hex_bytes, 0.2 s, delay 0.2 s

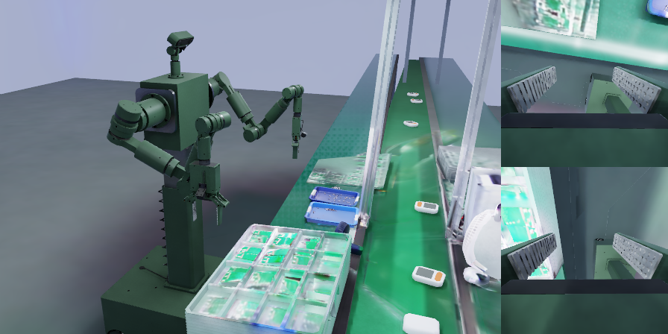R -150 720 1418, 0 100 0, -94 0 34, 85. L 235 766 2267, 0 100 0, -18 0 -98, 85. Base. Head 0 36. Camera 901, 0 34 94, 100 0 0

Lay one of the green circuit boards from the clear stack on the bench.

80080080080080080000080080080080080080000086F847800800800
